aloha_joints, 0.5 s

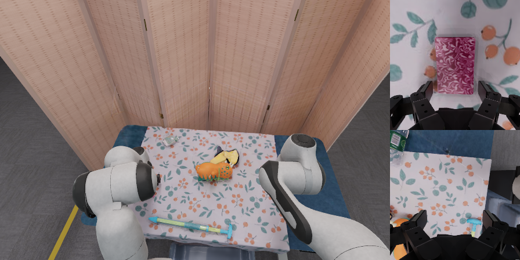R joints 0 -40 0 -153 0 113 46, 331 -254 301, -2 0 -100, -100 3 2, 85. L joints 10 22 2 -137 -2 158 144, 486 354 19, -1 0 -100, -7 100 0, 69. Camera -67 51 1134, 66 4 -75, 3 -100 -2
[0.180, 0.381, 0.028, -2.387, -0.028, 2.761, 2.515, 0.82, -0.007, -0.695, -0.003, -2.673, -0.001, 1.965, 0.800, 1.00]

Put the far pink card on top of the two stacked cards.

[0.177, 0.306, 0.032, -2.400, -0.023, 2.702, 2.513, 1.00, -0.007, -0.695, -0.003, -2.673, -0.001, 1.965, 0.800, 1.00]
